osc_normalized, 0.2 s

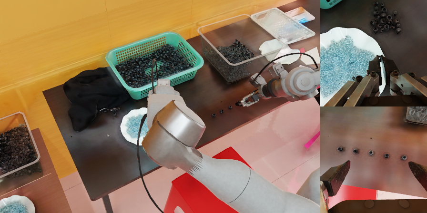R 532 -139 86, 57 8 -82, 15 -99 1, 98. L 626 185 56, 38 -23 -90, -53 -85 -1, 4. Camera -50 591 1031, 57 -33 -75, -50 -87 0

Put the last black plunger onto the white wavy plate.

[-0.033, 0.023, 0.028, 0.015, -0.034, 0.001, -1.00, 0.000, 0.061, -0.001, -0.008, -0.009, 0.005, 1.00]
